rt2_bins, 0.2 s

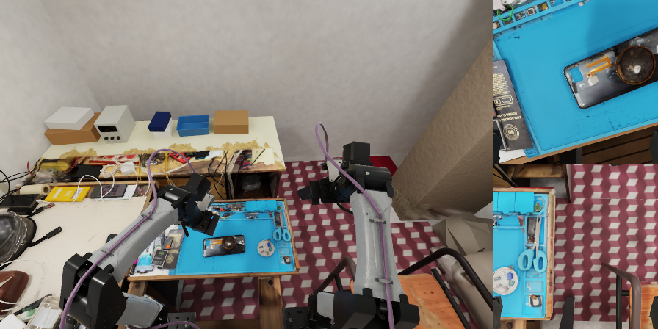R 279 -291 321, 49 0 -87, 1 -100 0, 90. L 267 125 186, 24 -6 -97, -33 -94 -2, 90. Camera -123 -26 888, 69 -2 -72, -4 -100 -1

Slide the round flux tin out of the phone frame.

0 128 128 128 128 128 128 0 128 111 114 132 135 116 0
